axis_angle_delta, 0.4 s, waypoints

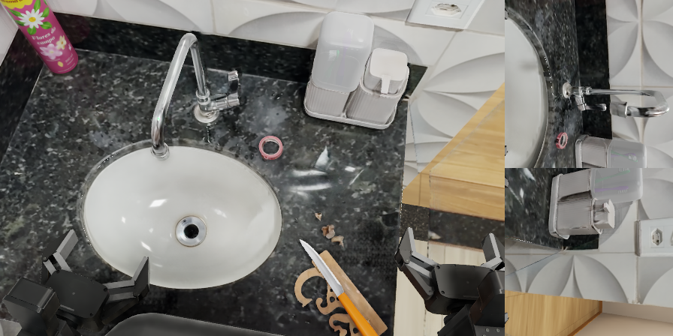R 355 -241 104, 95 11 -29, 11 -99 -1, 107. L 253 221 101, 94 -15 -29, -16 -99 0, 107. Camera 145 3 753, 36 7 -93, 18 -98 0

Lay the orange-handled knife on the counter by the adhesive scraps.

right position: -0.3 1.1 -0.7; rotation: 0.83 0.55 0.10 8.4
